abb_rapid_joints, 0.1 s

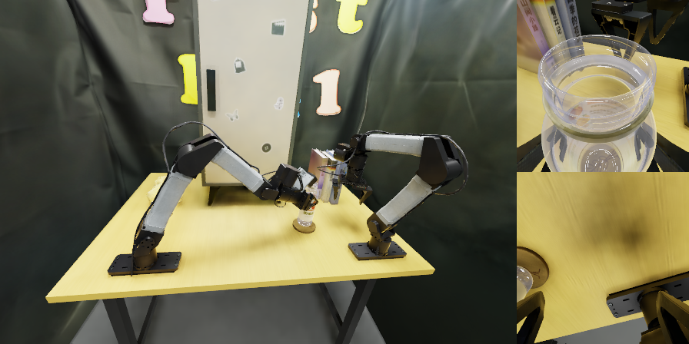R joints 19 69 58 -81 -2 41, 158 -340 138, -4 2 -100, -38 -93 0, 97. L joints -77 120 78 19 -11 -4, 159 -175 144, 38 -85 -37, -91 -40 -1, 60. Camera -511 150 557, 90 -15 -40, -13 -99 7
T_ROB_R: MoveAbsJ [18.8,68.9,57.8,-80.6,-1.7,41.1], vmax, fine, tool0;
T_ROB_R: g_MoveTo 97.5;
T_ROB_L: MoveAbsJ [-77.4,119.6,78.1,19.4,-10.7,-3.8], vmax, fine, tool0;
T_ROB_L: g_MoveTo 59.8;

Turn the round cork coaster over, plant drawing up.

T_ROB_R: g_MoveTo 98.2;
T_ROB_L: MoveAbsJ [-77.4,120.7,76.3,22.9,-10.8,-3.8], vmax, fine, tool0;
T_ROB_L: g_MoveTo 57.9;
